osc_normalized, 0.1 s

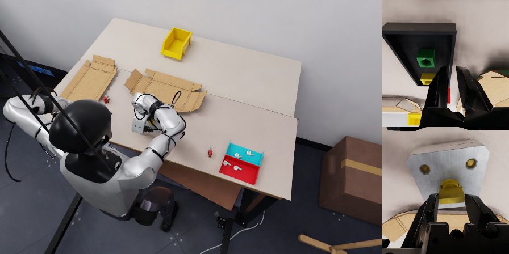R 301 13 65, 26 2 -97, -6 100 1, 36. L 228 278 18, 36 -1 -93, -2 100 -2, 13. Camera -145 -360 937, 46 19 -86, 38 -92 0

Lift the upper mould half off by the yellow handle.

[0.001, 0.002, 0.000, 0.000, 0.000, 0.000, 0.17, 0.000, 0.000, 0.000, 0.000, 0.000, 0.000, 0.67]
